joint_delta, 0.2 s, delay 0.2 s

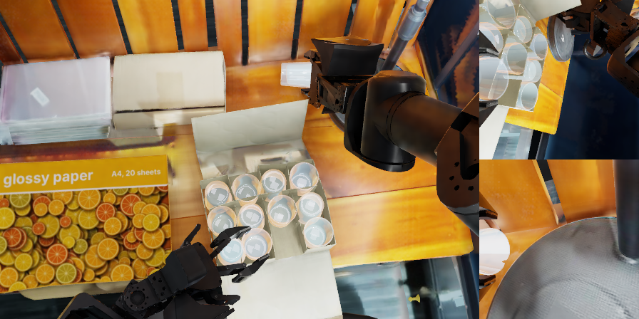R joints 116 -172 -45 -38 130 -2 -2, 605 -108 33, 55 29 -78, -82 1 -57, 58. L joints 27 22 -24 -100 -3 -3 -30, 274 4 85, 46 -81 -36, -87 -50 1, 45. Camera 153 24 974, 29 0 -96, 0 -100 0

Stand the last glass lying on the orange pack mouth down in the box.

R507494497519501506491499 L489510486514510489513488
